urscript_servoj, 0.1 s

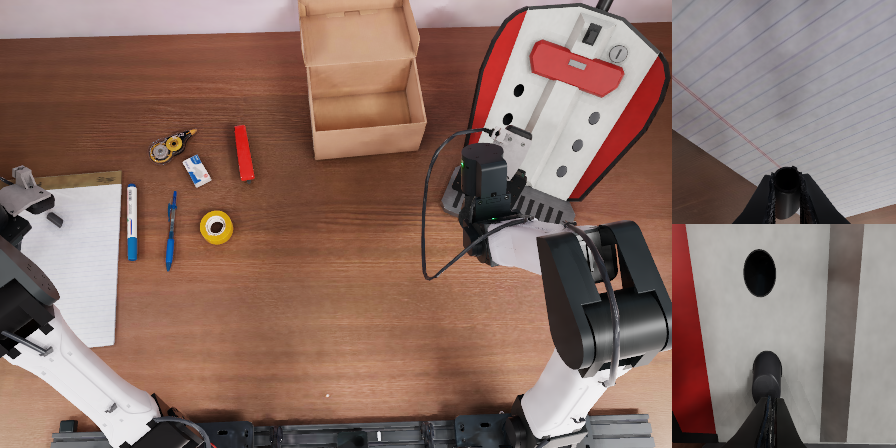R joints 9 109 43 27 30 21, 444 -257 57, 76 -37 -53, -44 -90 -1, 3. L joints 38 132 109 -73 -14 68, 303 544 56, -23 12 -97, -50 -87 1, 12. Camera 18 25 913, 35 -1 -94, -3 -100 0
servoj([0.1615, 1.8994, 0.7574, 0.4798, 0.5155, 0.3736]) # right
rq_move(247) # right
servoj([0.6656, 2.3054, 1.9042, -1.2726, -0.2441, 1.1903]) # left
rq_move(221) # left

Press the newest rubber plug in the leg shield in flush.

servoj([0.1401, 1.9534, 0.8140, 0.4659, 0.4882, 0.3424]) # right
rq_move(248) # right
rq_move(241) # left
